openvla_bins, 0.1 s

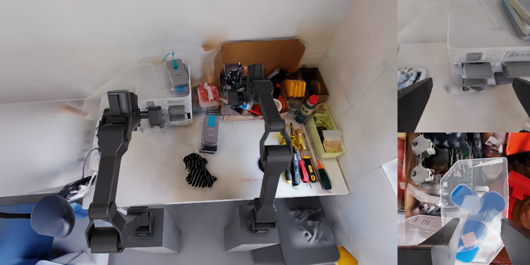R 215 -146 1020, 0 1 100, 100 -5 0, 35. L -215 -77 811, 2 -35 94, 100 -3 -3, 85. Camera 940, -2 -50 -87

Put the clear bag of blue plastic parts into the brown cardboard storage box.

118 122 131 131 125 124 0 128 128 128 128 128 128 254
